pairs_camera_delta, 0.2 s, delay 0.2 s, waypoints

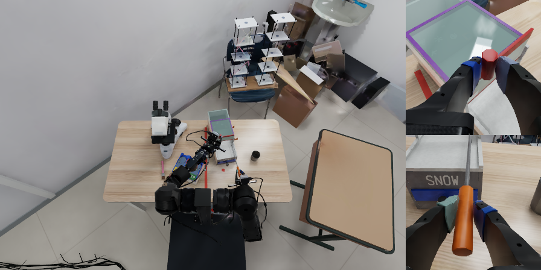R 216 217 1272, -16 -76 63, 99 -16 5, 14. L 103 9 1275, 55 -52 66, 81 50 -29, 14. Camera 1354, -2 -47 -88

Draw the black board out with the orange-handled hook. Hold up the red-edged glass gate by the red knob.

R: position x=-1 y=-4 z=+5 rotation rx=+0.8 ry=-0.3 rz=+0.7 grip=-14 | L: rotation rx=+0.4 ry=-0.1 rz=+0.2 grip=-14
